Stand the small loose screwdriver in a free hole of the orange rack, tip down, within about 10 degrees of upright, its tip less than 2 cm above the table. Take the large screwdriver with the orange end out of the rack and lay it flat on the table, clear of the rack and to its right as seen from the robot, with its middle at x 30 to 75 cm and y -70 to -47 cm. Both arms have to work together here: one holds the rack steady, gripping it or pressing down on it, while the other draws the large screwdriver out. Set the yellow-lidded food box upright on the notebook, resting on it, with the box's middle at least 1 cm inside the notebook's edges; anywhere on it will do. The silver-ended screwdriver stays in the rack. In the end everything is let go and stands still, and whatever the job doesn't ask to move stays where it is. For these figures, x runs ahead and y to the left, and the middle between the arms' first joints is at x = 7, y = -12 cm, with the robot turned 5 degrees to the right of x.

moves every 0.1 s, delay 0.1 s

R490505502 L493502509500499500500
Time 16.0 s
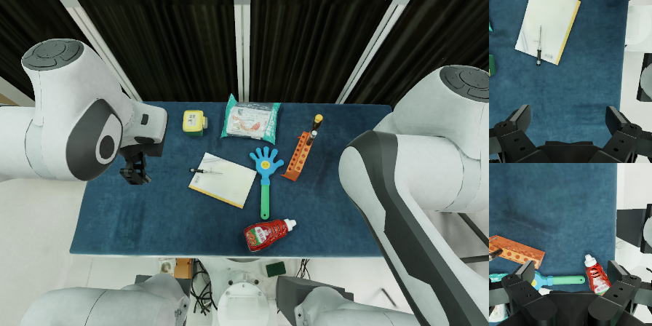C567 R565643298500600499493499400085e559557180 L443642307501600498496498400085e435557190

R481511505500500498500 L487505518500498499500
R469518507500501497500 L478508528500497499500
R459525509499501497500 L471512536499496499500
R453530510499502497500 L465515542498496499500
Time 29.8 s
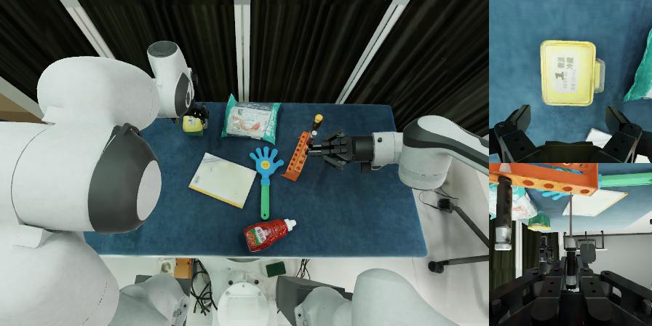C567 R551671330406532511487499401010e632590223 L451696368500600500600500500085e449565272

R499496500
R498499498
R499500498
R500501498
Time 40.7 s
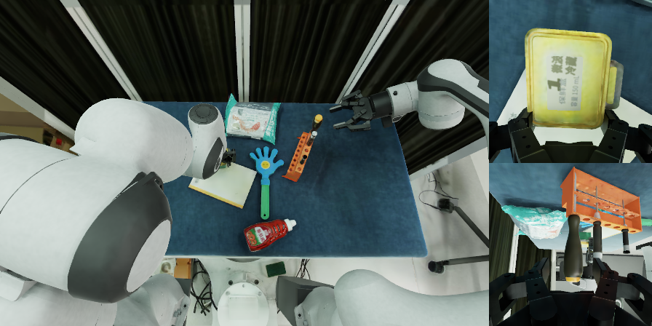C567 R572676361411545494508502400052e626599254 L476710332500600500599500514067e456560261

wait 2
L500492498
L500483498
L504480488
L507477478
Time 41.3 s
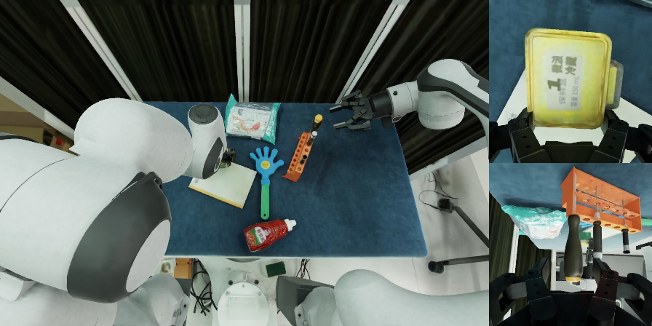C567 R572676361411545494508502400052e626599254 L476710332500600500599500514067e455560261

L511479466
L512482459
L509485463
L507487466
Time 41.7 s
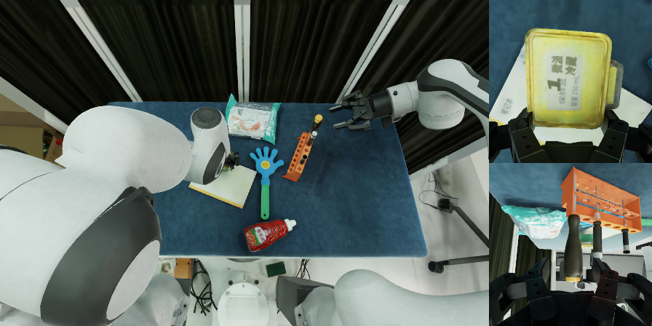C567 R572676361411545494508502400052e626599254 L479707326501600500599499513067e454558257

L504488472
L503489475
L503490478
L504490481
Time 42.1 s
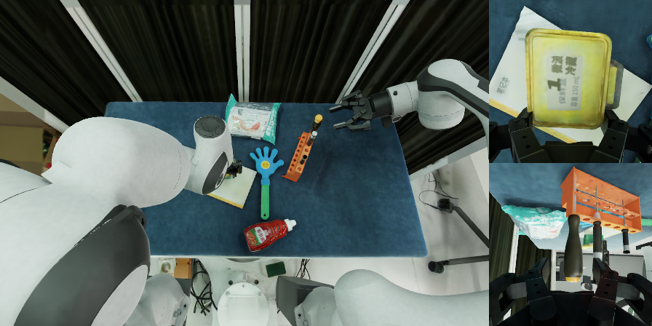C567 R572676361411545494508502400052e626599254 L481706320500600499599500513067e453556253

L503490485
L502490486
L502490486
L502491484
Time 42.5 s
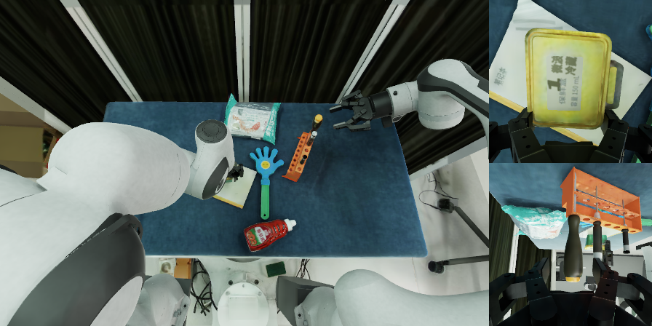C567 R572676361411545494508502400052e626599254 L482706317500600499599500513067e453555252

L503491484
L502491486
L501491489
L500491492
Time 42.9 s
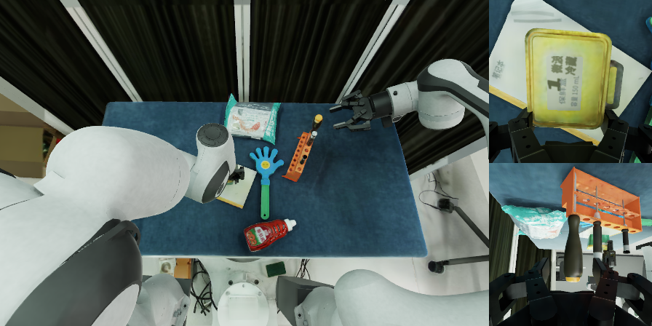C567 R572676361411545494508502400052e626599254 L483706315500600499599500513067e452555250

L500491493
L500491493
L500491493
L499493495
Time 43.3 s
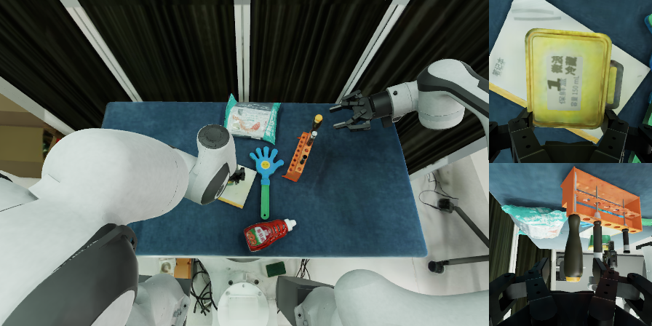C567 R572676361411545494508503400052e626599254 L484705314500600500599500513067e452554249

L497496497
L497499499
L497501500
L499502501
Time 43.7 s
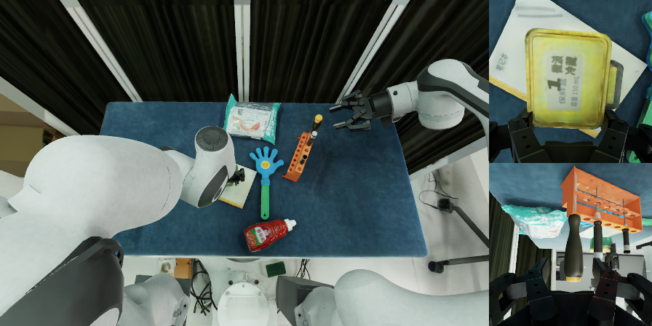C567 R572676361411545494508503400052e626600254 L483703313501600501599499514067e450553247

L500502501
L501502502
L501502502
L501502502
L501502503
L501502503
L501502503
L502508503
L502515504
L502519503
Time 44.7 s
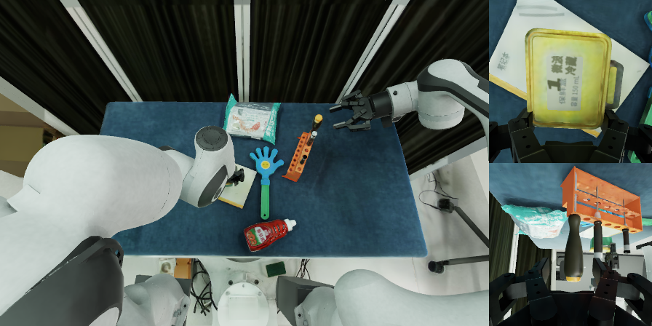C567 R572676361411545494508503400052e626600254 L483703312500600500599500514067e450553247

L503521504
L503517503
L505512503
L505507503
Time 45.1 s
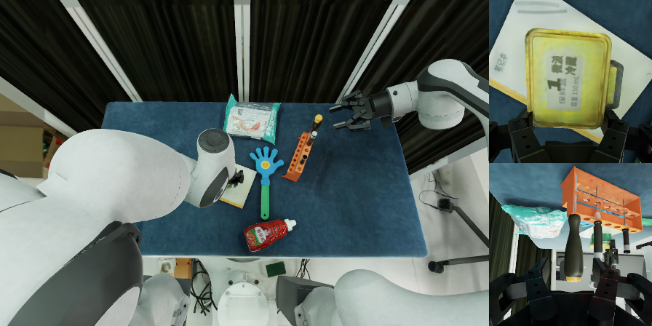C567 R572676361411545494508503400052e626600254 L482708312498600499599502514067e453555250

L505504503
L505502503501500498518
L505502502501500498518
L504503502501501499518
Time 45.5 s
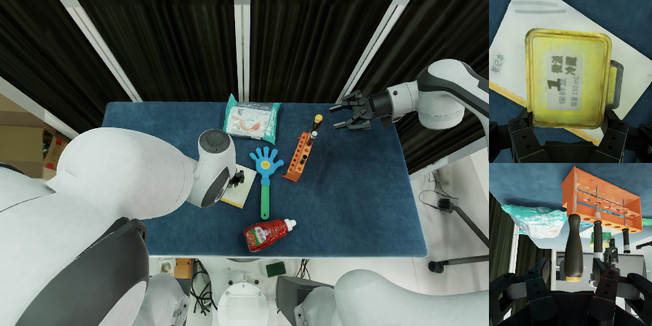C567 R572676361411545494508503400052e626600254 L483708313499600500599501514070e454555251

L502503501501501499513
L499492499
L498480498
L504468498501502500500
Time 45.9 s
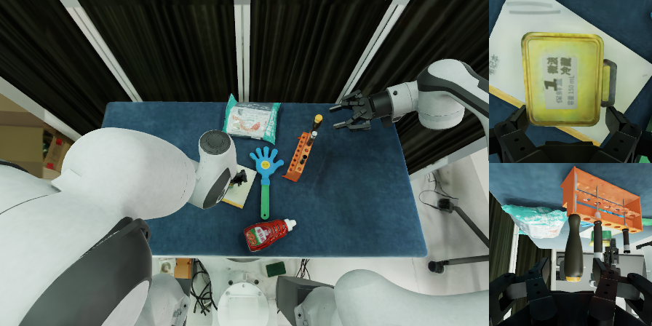C567 R572676361411545494508503400052e626600254 L484709313500600500599500514085e454556252

L510457498501503500500
L522457499503506501500
L531460500504508501500
L538468500505509501500
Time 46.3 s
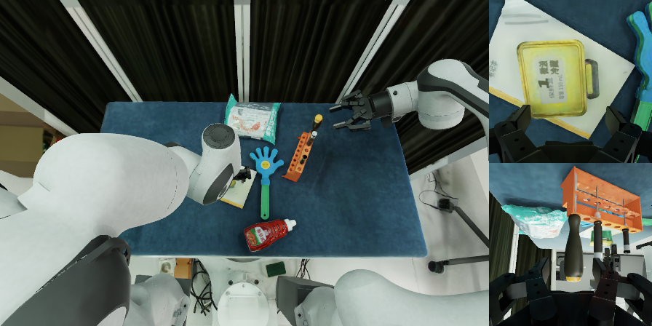C567 R572676361411545494508503400052e626600254 L488701315501600502600499508085e451554247

L541475500505510502500
L541480501505510502500
L541481503505510502500
L540483505505510502500
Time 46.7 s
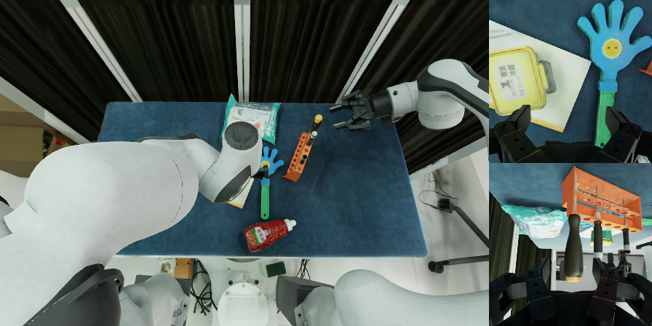C567 R572676361411545494508503400052e626600254 L501695315502600507600498498085e451553244

L540485506505510503500
L541488507505510503500
L542489507505510503500
L542491507505509502500
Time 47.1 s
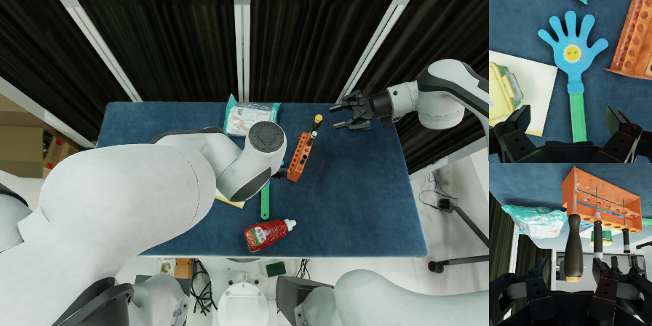C567 R572676361411545494508503400052e626600254 L516689317505599512599497483085e454553244

L542491508505509502500
L541491508506509502500
L537492508506508502500
L529493508505506502500
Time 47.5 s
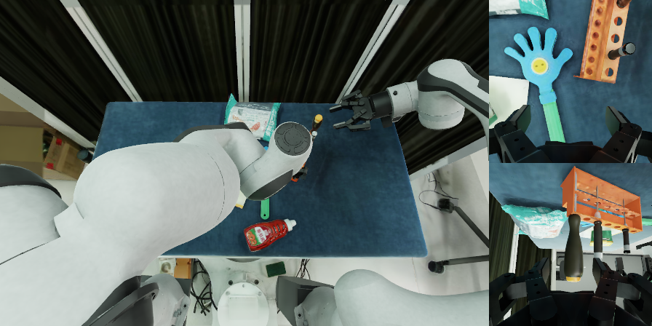C567 R572676361411545494508503400052e626600254 L530687318507598516596497472085e459555246

L523495507504505502469
L518496507504504502469
L515496507503503502470
L512496506503503502485
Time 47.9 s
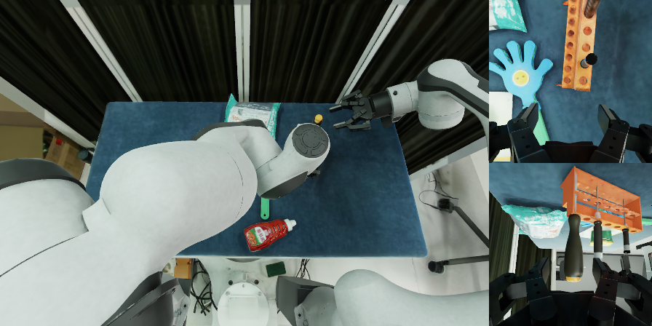C567 R572676361411545494508503400052e626600254 L539686319509598519594498465061e462556247

L510496505503502502500
L508496505503502502500
L504496505503502502500
L504497505503502502500
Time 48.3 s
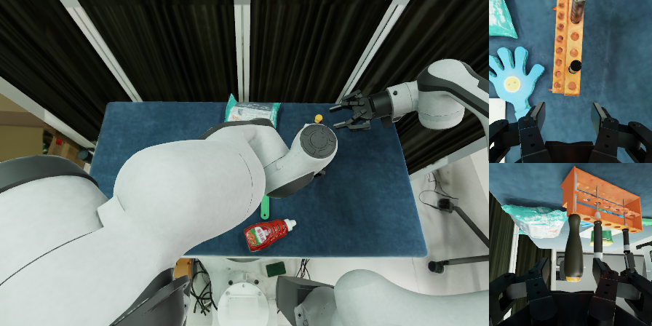C567 R572676361411545494508503400052e626600254 L543686319510598519593498463053e464558248

L504499505503502502500
L505500505503502501500
L503499504503501501500
L501498504503501501500
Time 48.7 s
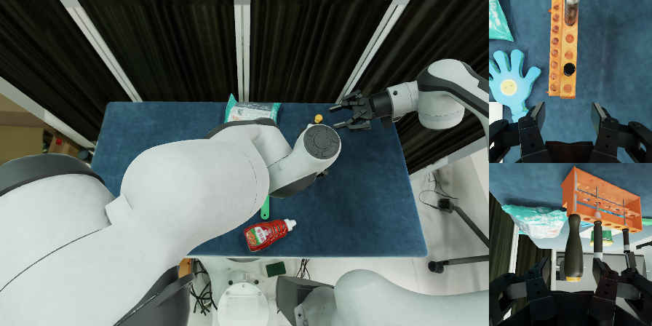C567 R572676361411545494508503400052e626600254 L545686319510597520592498462053e465558249

L499497504
L499496504
L499496504
L499496504
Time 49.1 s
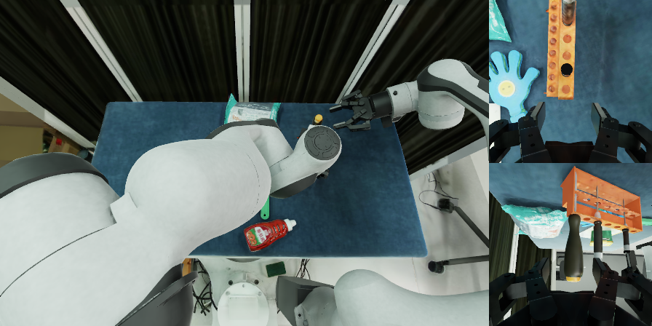C567 R572676361411545494508503400052e626600254 L545687319510597520592498461053e466558249

L498496504
L498497503
L497498502
L497498501
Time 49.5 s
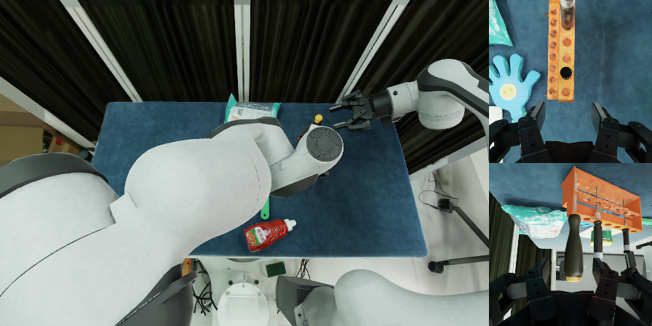C567 R572676361411545494508503400052e626600254 L546686320510597522592500460053e466558249

L498498500
L499498499
L499498499
L499498498
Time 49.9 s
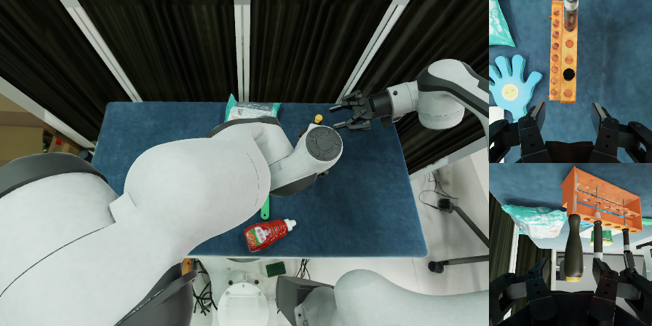C567 R572676361411545494508503400052e626600254 L545686321510597522592500461053e466558249

L499498499
L499498499
L498498499
L498499499
L498499499
L498499499
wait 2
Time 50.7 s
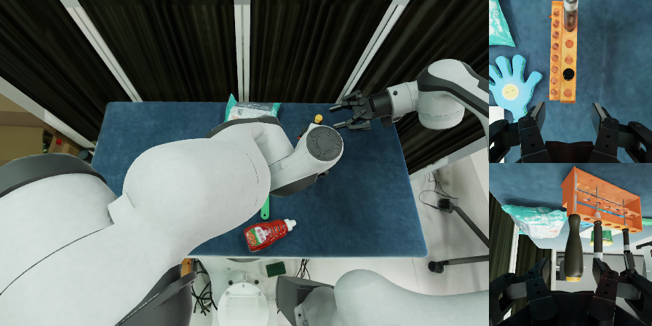C567 R572676361411545494508503400052e626600254 L545686321510597522592500461053e465558249

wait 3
R494497498499500497500 L501512502
R489493496499500495500 L503523505
R479500495498499495500 L504534507
R470508493498498495500 L507544510
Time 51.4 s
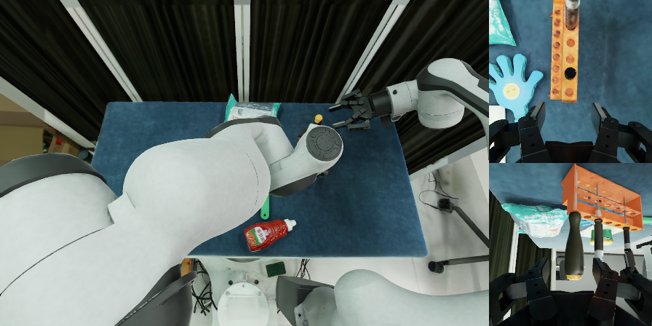C567 R571675361411545494508502400052e626599254 L544687321509597522592501461053e466559250

R469515493498498495500 L508544510
R471518495498498496500 L509540510
R480515497498499496500 L510528509
R489512499499500496500 L511517509
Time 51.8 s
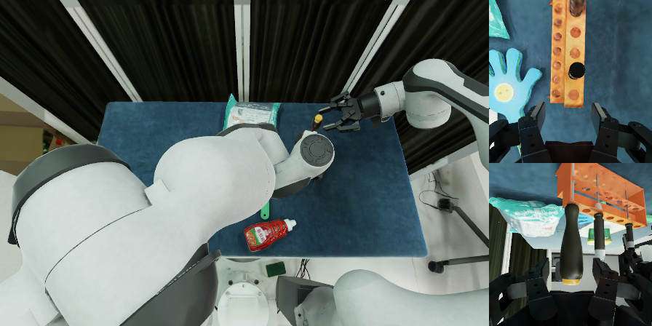C567 R563676360411546491511501401052e625598255 L544696321508597521592501461053e470562253

R496509500499501496500 L511509509
R499507500500502496500 L510505508
R500506500499502496500 L509505508
R499506499499501497500 L508505507
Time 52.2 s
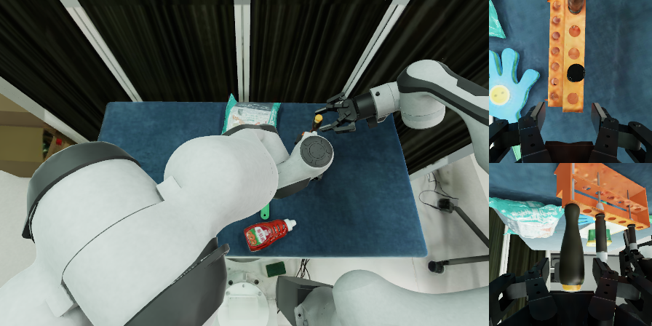C567 R561678359412546490511501401052e624598257 L544699322508597521592501461053e472564255

R499506499499501497500 L507506506500500499460
R499505499500501497500 L506507504500500500460
R499504499500501497460 L504506503500500500460
R499501499500500498460 L502503501500500500463
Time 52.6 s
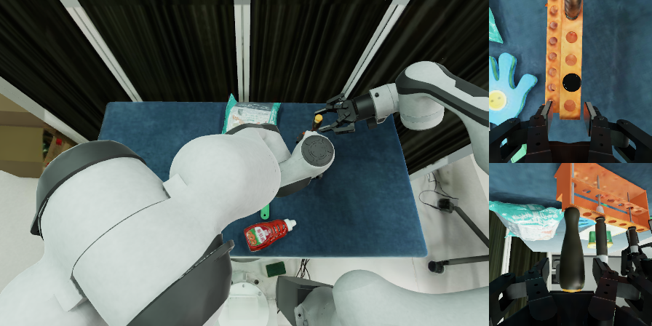C567 R561679359412547491510500401051e624598256 L546700323509597522592500461029e473565256

R499500499500500499460 L500501500500500500478
R499499501500500500465 L499501499500500500478
R499499501500500500472 L499504499500500500478
R500499501500500501472 L499506499
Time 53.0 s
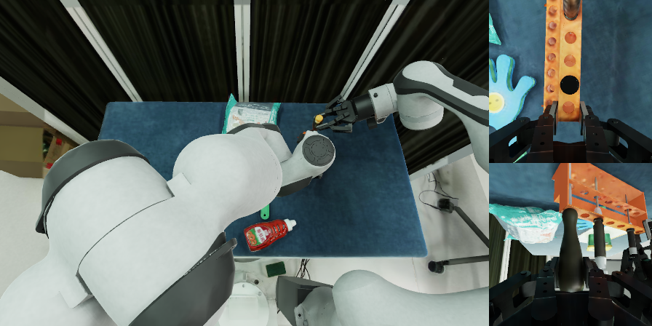C567 R560680359414549491511500401028e623596256 L546700324509597522592500461022e474565256

R500499501500500501472 L499506499
L499506499
R500491501 L499506499
R500483501 L499506499
R500470501 L499506499
R500459501 L499506499
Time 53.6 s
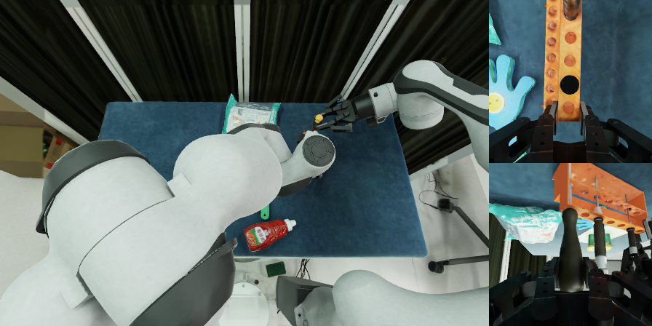C567 R560679359414550491510500401028e623595256 L547700324509597522592500461022e474565256

R500450500 L499506499
R502449499 L499506499
R503459498 L499506499
R504466497 L499506499
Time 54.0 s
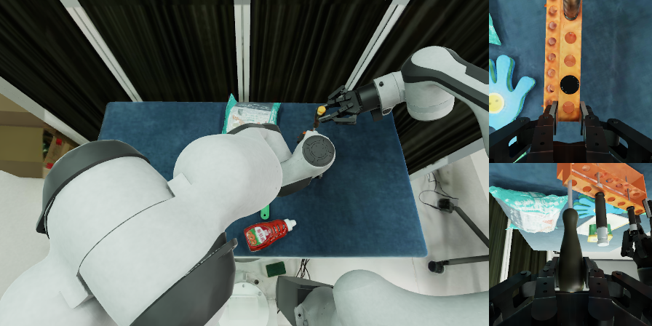C567 R559669360414550491511500401028e621590255 L547700324509597523592500461022e474565256

R503471497 L499506499
R502474498500500503490 L499506498
R502475498500500504490 L499506498
R502477498499500503490 L499506498
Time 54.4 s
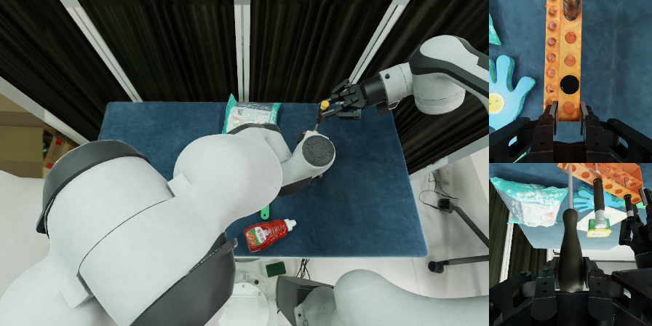C567 R560661360415551491511500401028e619586253 L547700324509597523592500461022e474565256

R503480498499500503490 L499506498
R503481498 L499506498
R502481498500500503490 L499506498
R502480498500500503490 L499506498
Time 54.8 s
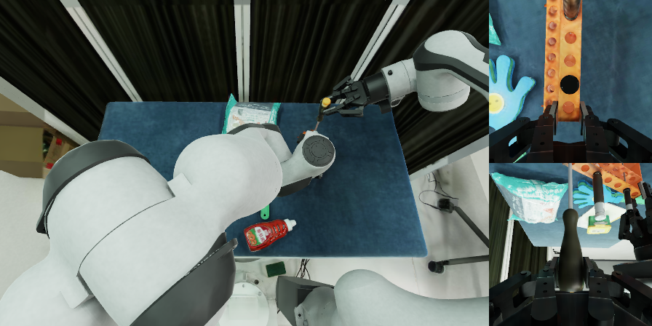C567 R560658360414551491510500401028e618585253 L547700324509597523592500461022e474565256

R502480497 L499506498
R503483497 L499506498
R503486497 L499506498
R503488497 L499506498
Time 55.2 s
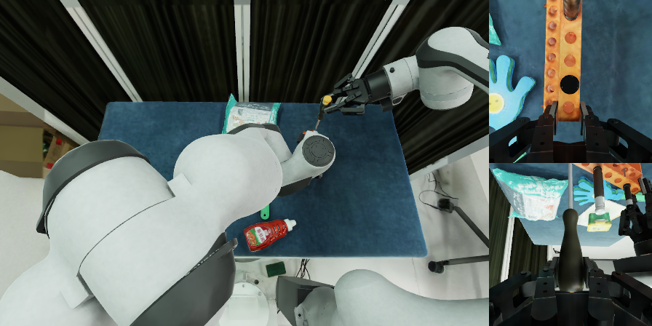C567 R560656360414551491510500401028e618584252 L547700324509597523592500461022e474565256

R502489498 L499506498
R502489498500500503490 L499506498
R502490498 L499506498
R502493499 L499506498
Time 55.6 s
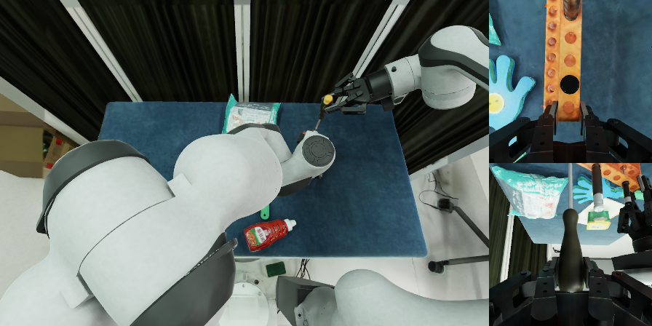C567 R560655359414550491510500401028e618584251 L547700324509597523592500461022e474565256

R501496500 L499506498
L499506498
R498501501 L499506498
R498501501 L499506498
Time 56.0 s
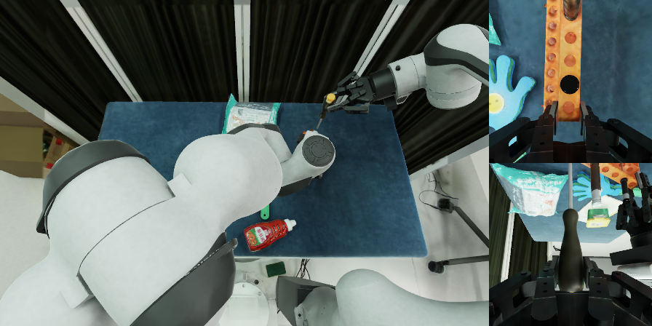C567 R561653359413549491510500401028e618584250 L547700324509597523592500461022e474565256

R498501501 L499506498
R498501501 L499506498
R498501501 L499506498
R498502501 L499506498
R498502501 L499506498
R498502501 L499506498
R499501501 L499506498
L499506498
L499506498
L499506498
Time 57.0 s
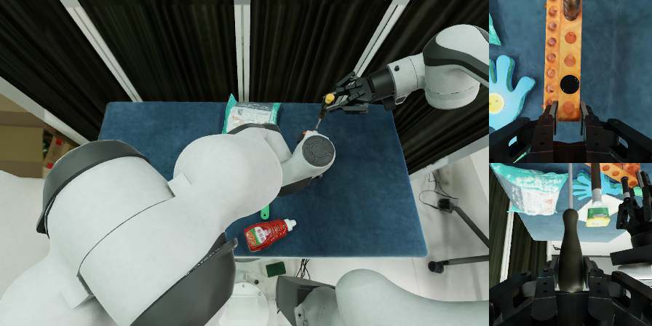C567 R560653359413548491511500401028e618584251 L547700324509597523592500461022e474565256

L499506498
L499506498
R507505506500502493490 L499505498499500500539
R513509510501503487490 L499504498499500500539
R520515515502504479490 L499503498499500500539
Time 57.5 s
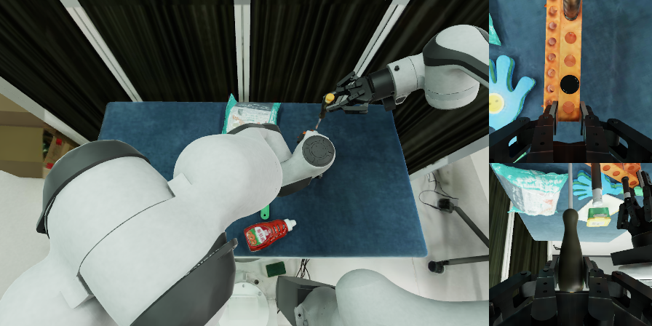C567 R560653359413548491510500401028e619584251 L547700324509597523592500461022e474565256

R526520516502505472490 L499500499499500500530
R530522516501505468490 L498484497500500500517
R532523514501505465490 L498469495500500500505
R534523513500505464490 L496454492
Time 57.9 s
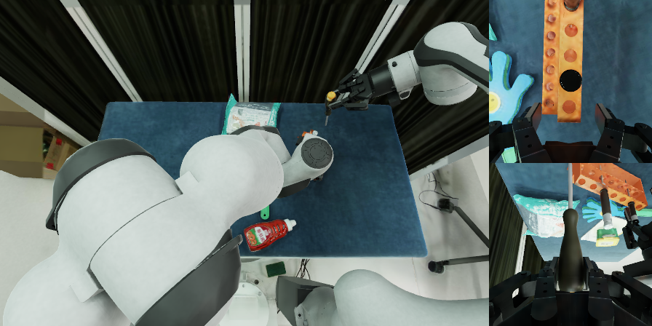C567 R566659366423564498503500400028e614581253 L546703323509597522592500461062e475566257

R535524512500505464490 L493442488
R535525510499506465490 L485437484498498501500
R535526509499506466490 L478436481497496501500
R535528507499506467490 L465445480494492502500
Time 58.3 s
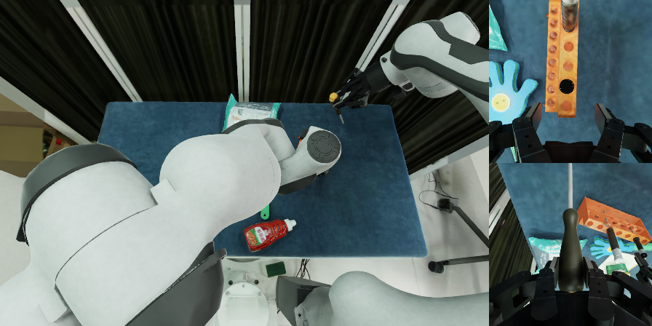C567 R572666370443582501498499400028e606576256 L547694324509597524592501461062e472563254

R534530506499506467490 L454453480492489502500
R533531504498506467490 L447461482490486502500
R532532503498506467490 L444464484489485501500
R530532501497506468490 L443465485489485501500
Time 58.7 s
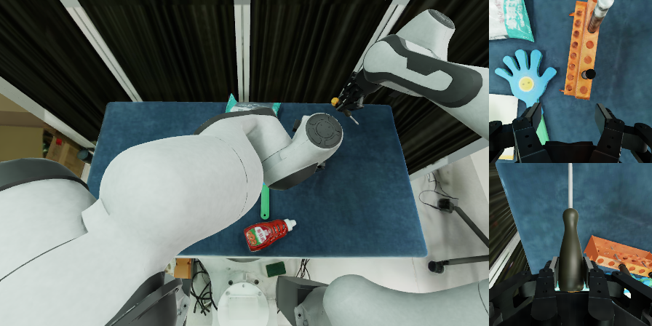C567 R580677374473596501489498401028e598574262 L538680323504598519596501473062e462556247

R530531500497507468490 L444465485490485501500
R528531499497507469490 L454469484491488500500
R527531500497507469490 L463474482492490499500
R523533500497507470490 L476481481494494498500
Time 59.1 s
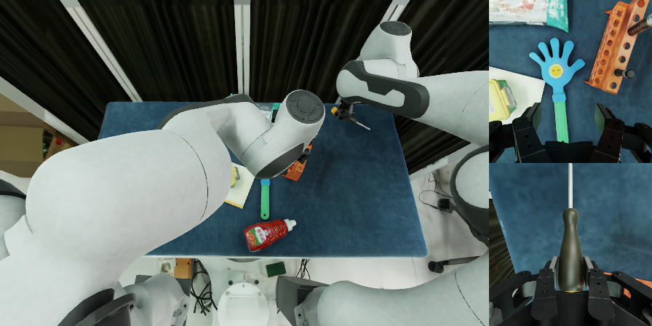C567 R586690374502600497481497402028e590576269 L525673323500599512599502487062e454553243

R520537501496507471490 L484487481495497498500
R517540500494507473490 L490490481496499499500
R516541500494507473490 L491492482497499499500
R516536503495505480490 L492491483497499499500
